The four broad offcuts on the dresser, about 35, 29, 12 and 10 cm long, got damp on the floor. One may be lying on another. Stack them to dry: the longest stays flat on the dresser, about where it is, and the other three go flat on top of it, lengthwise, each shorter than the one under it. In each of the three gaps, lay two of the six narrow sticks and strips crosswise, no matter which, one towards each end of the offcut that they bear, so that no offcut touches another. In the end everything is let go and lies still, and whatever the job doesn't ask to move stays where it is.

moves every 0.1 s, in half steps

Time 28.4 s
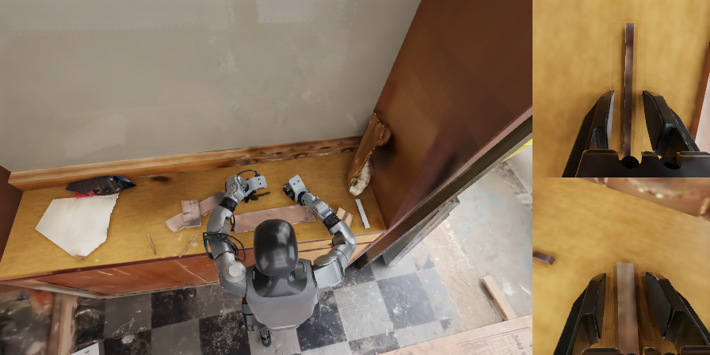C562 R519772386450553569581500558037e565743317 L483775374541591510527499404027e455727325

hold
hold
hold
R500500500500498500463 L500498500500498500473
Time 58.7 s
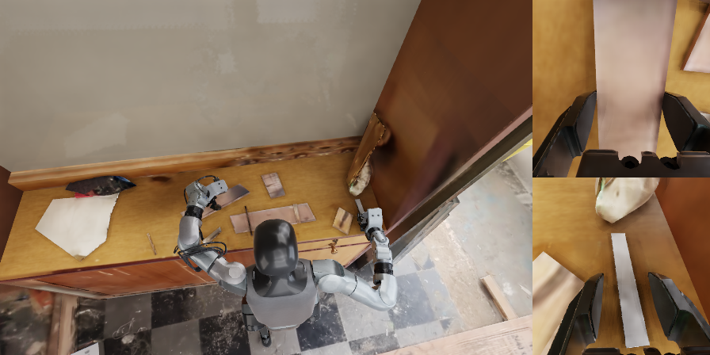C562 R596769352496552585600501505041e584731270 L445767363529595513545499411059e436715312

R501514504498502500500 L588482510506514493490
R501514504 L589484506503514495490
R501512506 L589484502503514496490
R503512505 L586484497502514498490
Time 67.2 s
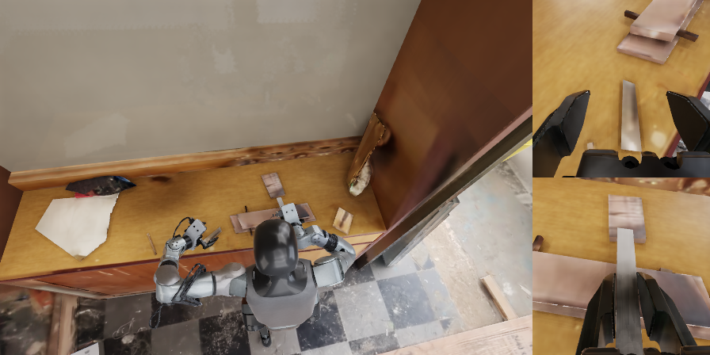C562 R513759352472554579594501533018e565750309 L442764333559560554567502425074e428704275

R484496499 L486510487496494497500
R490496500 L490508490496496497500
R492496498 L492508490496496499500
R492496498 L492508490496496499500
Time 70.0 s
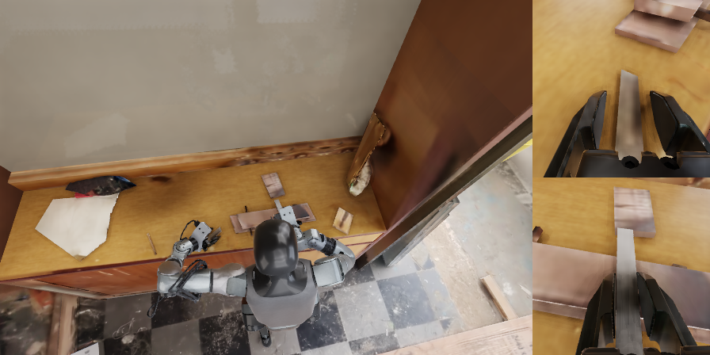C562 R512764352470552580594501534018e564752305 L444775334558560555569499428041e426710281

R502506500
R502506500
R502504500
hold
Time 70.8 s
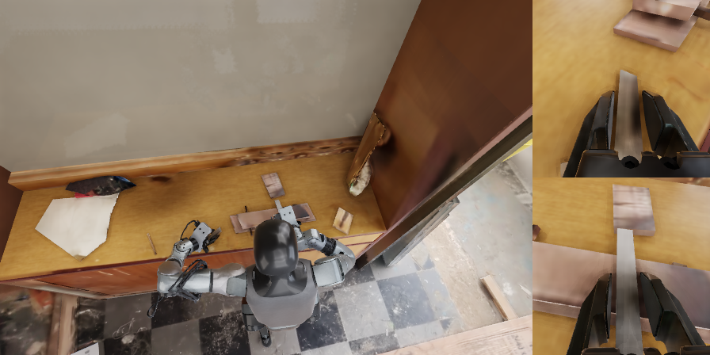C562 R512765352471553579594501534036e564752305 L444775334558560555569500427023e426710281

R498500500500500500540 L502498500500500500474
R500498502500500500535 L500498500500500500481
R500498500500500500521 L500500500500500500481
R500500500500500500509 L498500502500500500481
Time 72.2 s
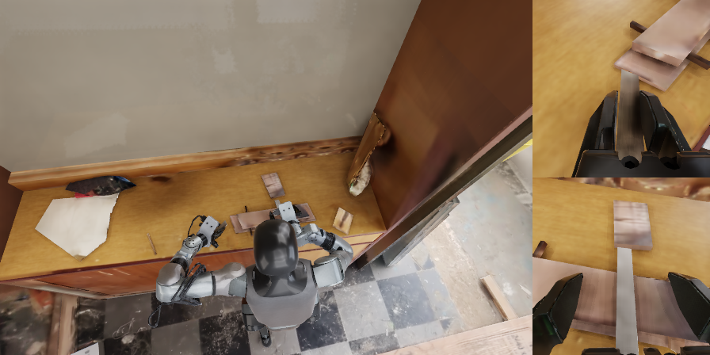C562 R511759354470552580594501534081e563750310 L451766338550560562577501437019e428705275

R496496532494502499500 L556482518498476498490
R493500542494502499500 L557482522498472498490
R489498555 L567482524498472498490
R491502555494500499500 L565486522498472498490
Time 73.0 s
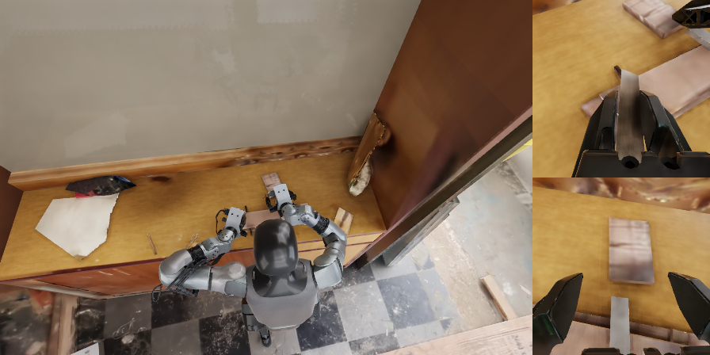C562 R507759371471557577594502534081e557744321 L473761347528559575594499466019e426712288

R493502554496502497500 L543490517498474500490
R495504552 L543490519500474500490
R494504550 L543488521500472500490
R495504544498502498500 L540490523502472500490
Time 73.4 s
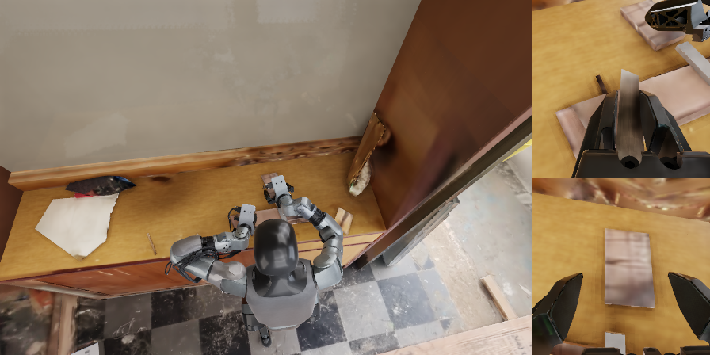C562 R505760380472559576594502534081e554741324 L482760349517561577598498479019e430721303

R497500534 L527490518502478498490e535542556
R500498529 L517492518502480498490e532534541
R499498524 L517492516502482498490
R498496522 L523492515504486499490
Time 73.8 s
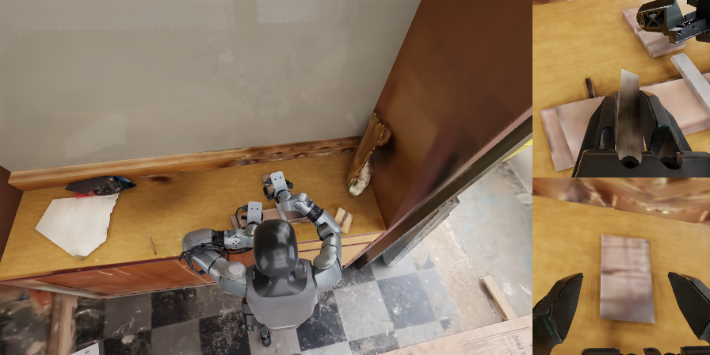C562 R505761384472560575594501534081e552739326 L487761351509562578599498490019e437727312

R498494520 L518492514504488499490
R499492516 L510490512504492501490
R497492514 L508494510504494501490
R498492512 L511498508502494498490
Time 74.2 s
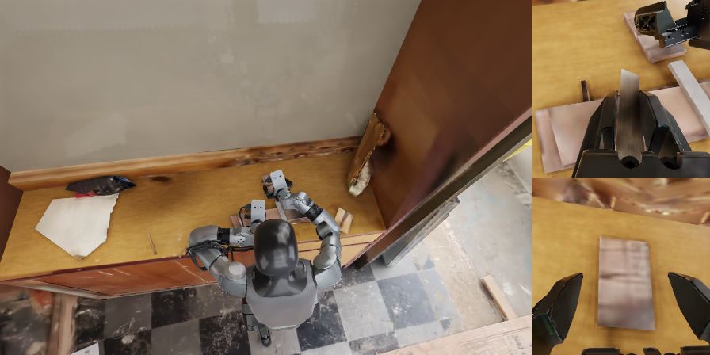C562 R505762385473561575594501533081e551738327 L489761353505561579600498495019e441729315

R497492514 L513500507502494498490
R497492514502500500500 L511500506504494499490
R497492514 L511500506
R500492510 L507496506
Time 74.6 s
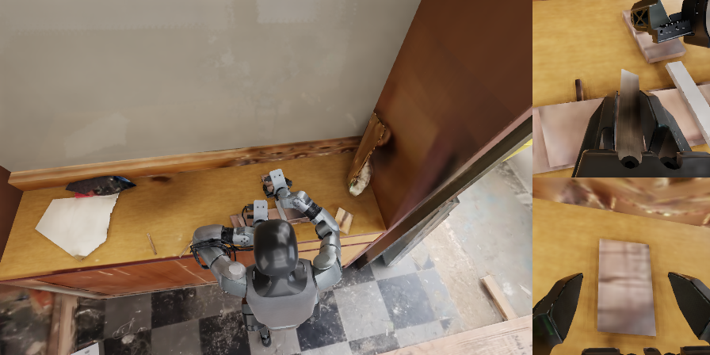C562 R504763386472561574594502533081e550738327 L490762354502561579600498498019e443731317

R498490508 L505494505
R499488506 L504494503
R501488506 L504492501
R499488506 L506492501
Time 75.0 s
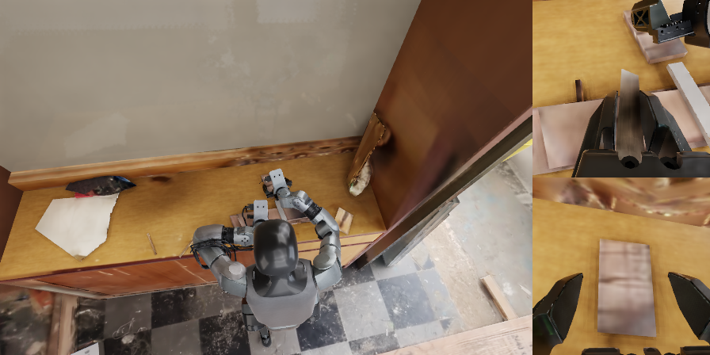C562 R504762387472561574594502534081e550738327 L490762354502561579600499499019e443731317

R501490506 L506492501
R501494504 L506494501
R502496502 L504494501
L502496500
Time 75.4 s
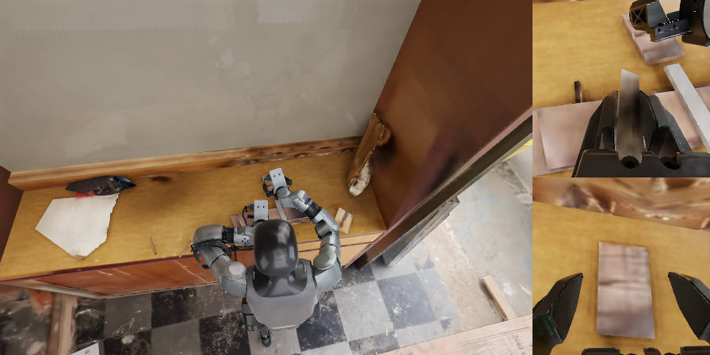C562 R504761387472560575594501534081e550738327 L491761354502560580600498499019e444731317

hold
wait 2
R496516507 L500508500
R493530513 L500516500
R495530513 L498518500
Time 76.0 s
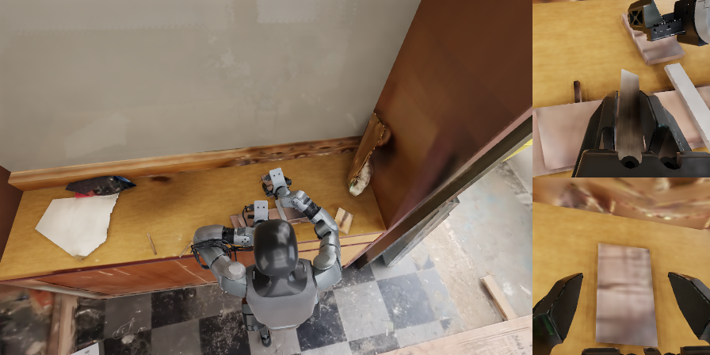C562 R504764389472560575594502533081e549738327 L491762354502560580600498499019e444732317

R498528512 L500518500
R496526511 L500518500
R494524511 L498518500
R496520507 L498514500
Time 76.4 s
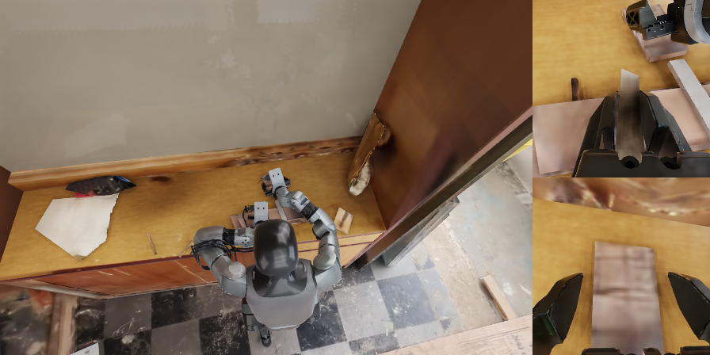C562 R503768391472560575594502533081e548738327 L491765354502560580600498499019e444733317

R497518505 L500514500
R497516504 L500514500
R497516504 L500514500
R497516504 L500512500
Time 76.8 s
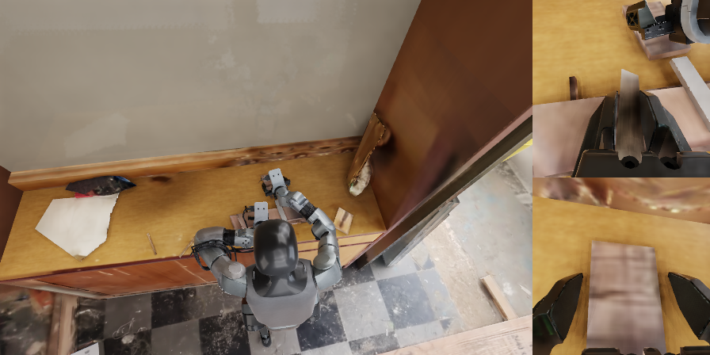C562 R503770392473560575594502533081e547739327 L491766354502560580600498499019e444734316

R495516503 L500512498
R496512501 L500510498
R498508500 L498508498
R498504500 L498506498
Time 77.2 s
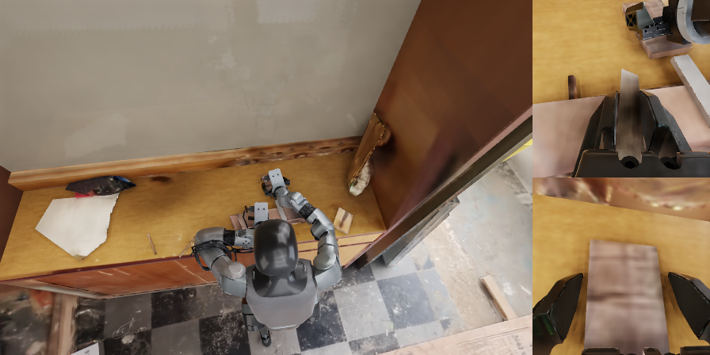C562 R503771392473560575594502533081e546739327 L491767354502559580600498499019e444735316

R496504497 L500506498
R496504497 L498506498
R496504497 L498506498
L498504500
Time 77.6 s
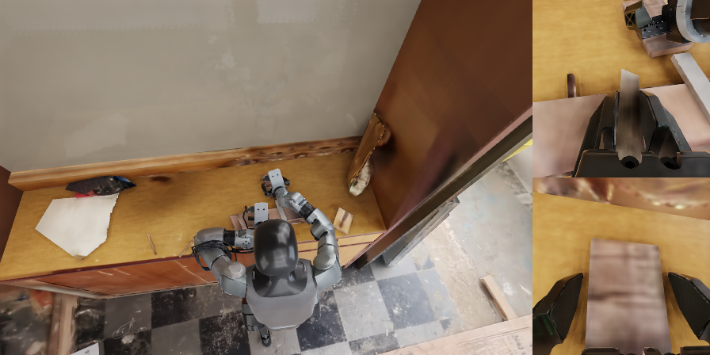C562 R503772392473560575594502533081e546739327 L491767354502560580600498499019e444735316

hold
hold
hold
hold
R500500500500500500460 L500500500500500500517
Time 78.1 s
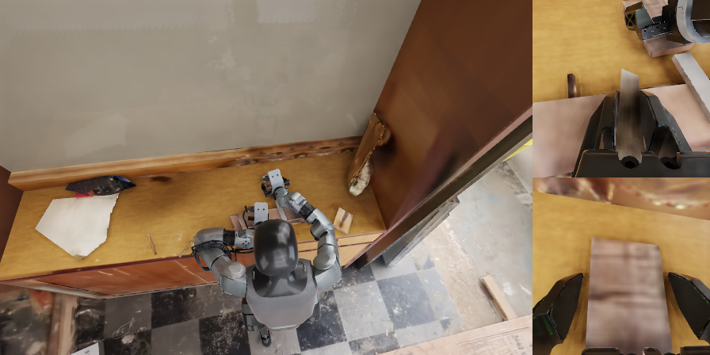C562 R503772392473560575594501533075e546739327 L491767354502560580600498499020e444735316

R500500500500500500460 L500500500500500500517
R500500500500500500460 L500500500500500500514
R502500500500500500460
R500500500500500500460
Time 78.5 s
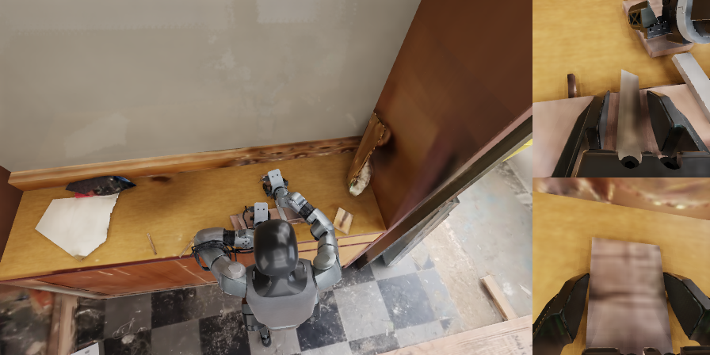C562 R503772392472560575594501533069e546739327 L491767354502560580600498499035e443735316

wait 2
R500486500 L500486500
R500472500 L500472500
R498446491500492500490 L482468498500504500500
R490424482502484502490 L464474499500508500500
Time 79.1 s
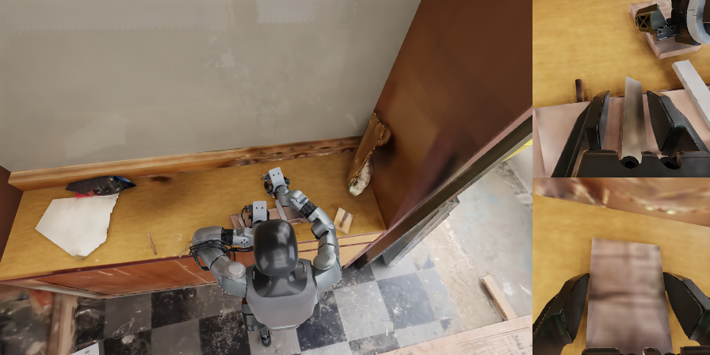C562 R504767392474561575594499534069e548737328 L488764354502560580600499499035e441731314

R481424465501470504490 L445480497500514500500
R479434455499460504490 L440482494502520498500
R478448448499454504490 L441488490502522498500
R476456446501452504490 L446494487501522496500
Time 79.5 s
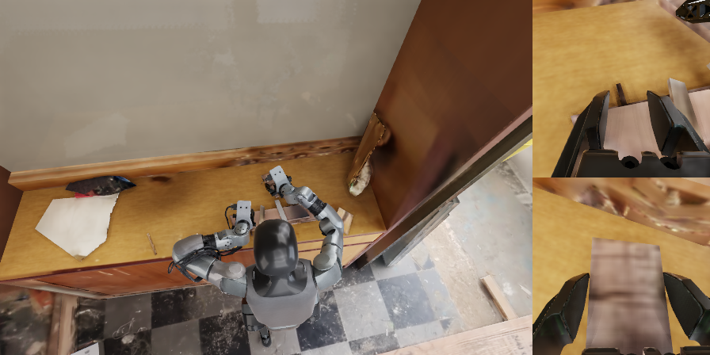C562 R504758386459561568585499552069e554733329 L474762354507559580600500491035e430721301

R476464446501452504490 L452494486503522496500
R478470447501452504490 L448494485504520499500
R481480445500452502490 L451496482502520498500
R482478447502454502490 L449498481502520498500
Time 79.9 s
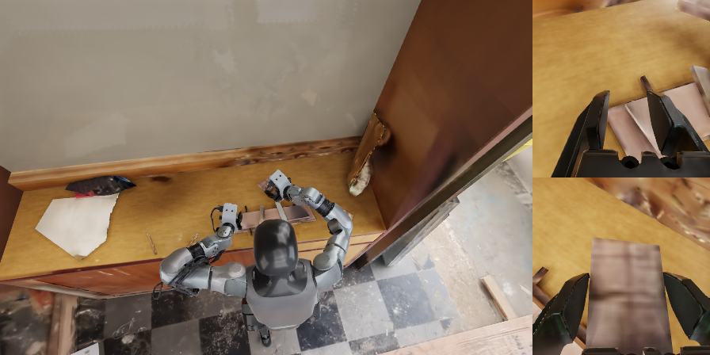C562 R501755378441561553568501574069e560729328 L463760351516557580598499480035e426712286

R488482451502456500490 L441500480502518498500
R486482450504454501490 L439500477502518498500
R485484452504454503490 L434502472502518498500
R487484452504456503490 L429504469502516500500
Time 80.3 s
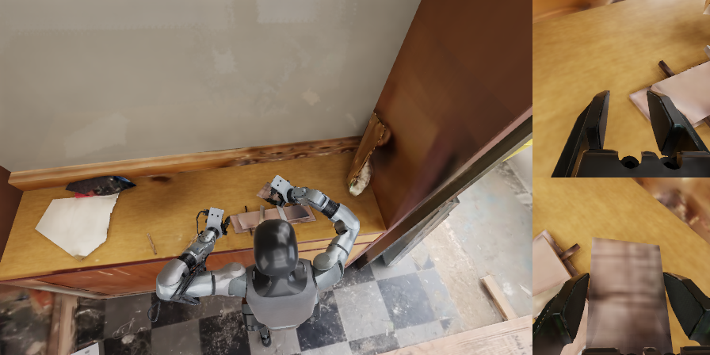C562 R500754369430562536546501589069e565726326 L452760347525556579595499470035e428704276

R488486467504470503490 L451504478502512500500
R490488471504472503490 L450504475502510500500
R490490467504468503490 L441504468500512498500
R493490474504472501490 L439504469500508500500
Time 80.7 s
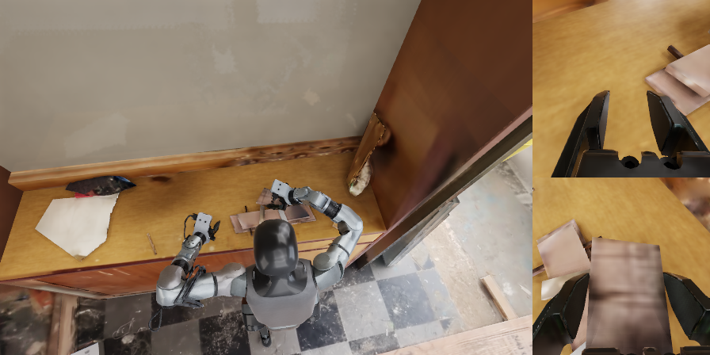C562 R499753364424561522530502596069e567725325 L443760342532555577593499462035e430701273

R492490472504472501490 L439506467502510500500
R492492468504470503490 L435508460502510500500
R496492471504472503490 L435506460502508502500
R494494468504470503490 L434506456500510502500
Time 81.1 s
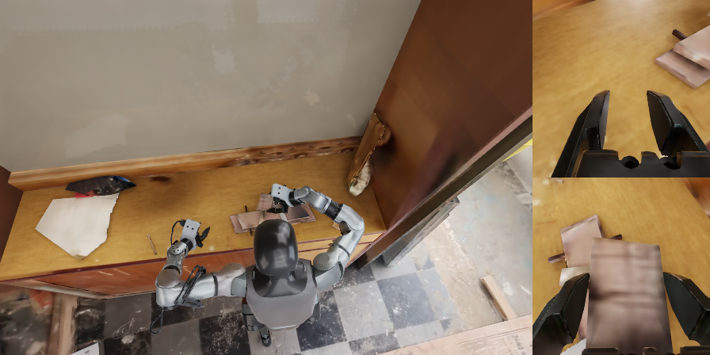C562 R498753359421561510513501599069e568724325 L434761336538554575589500455035e430702272

R494498468502470502490 L434508454500510500500
R494498470504472503490 L434510456500506500500
R497496483502482502490 L453506470
R499498487502486502490 L461504474500500502500
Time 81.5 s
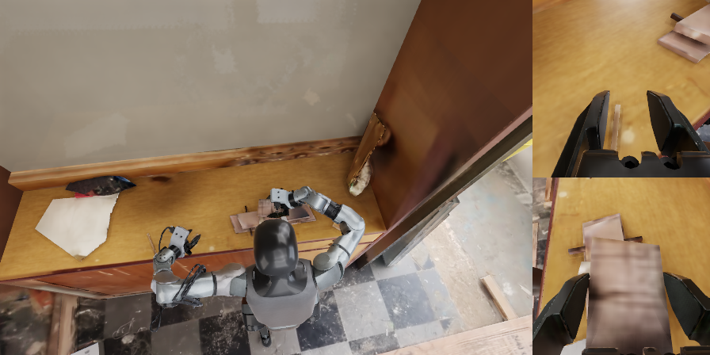C562 R497754354421561499499501600069e568724325 L427762331543553573586499449035e429703273

R500500488502488502490 L464506474
R500500490502488502490 L462508474500500502500
R500500492500490500490 L464506476
R499498494500492500490 L468504479500498502500
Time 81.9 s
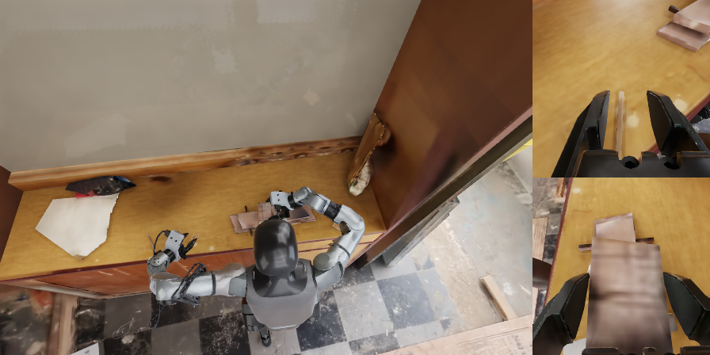C562 R497755351421561491489501599069e568724325 L423763327546553571584499446035e428705275

R500498498502494502490e498510500 L475504485
R498498500502496502490e498512498 L476506487
R500498502501496504490 L478506487500498502500
R500498502502496502490 L478508487
